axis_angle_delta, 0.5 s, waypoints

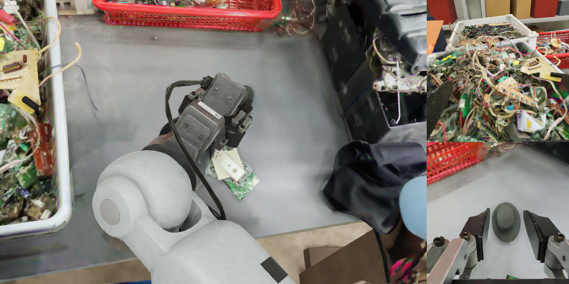R 672 -167 44, 65 -50 -58, -61 -79 0, 37. L 541 212 200, 96 -13 -24, -13 -99 2, 100. Camera 302 -3 772, 38 -16 -91, -7 -99 14

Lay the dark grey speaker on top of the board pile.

right position: 1.2 -1.1 -2.7; rotation: -0.98 -0.18 -0.05 0.3; gripper: 3.6
